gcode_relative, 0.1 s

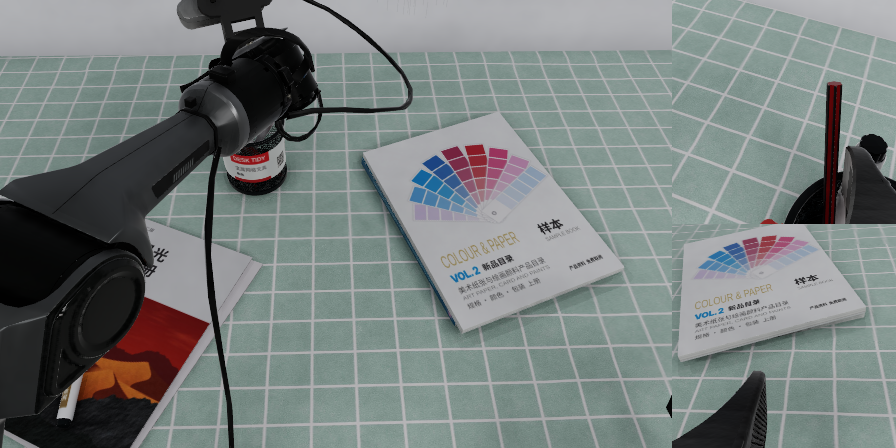R 161 -290 133, 92 11 -37, 8 -99 -10, 100. L 572 132 148, 77 26 -58, 33 -94 1, 22. Camera 17 39 569, 61 -2 -79, -4 -100 0

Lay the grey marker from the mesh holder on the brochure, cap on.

T2 G91 G1 X2.4 Y1.2 Z-2.4 A0.0 B0.0 C0.0 S20.9
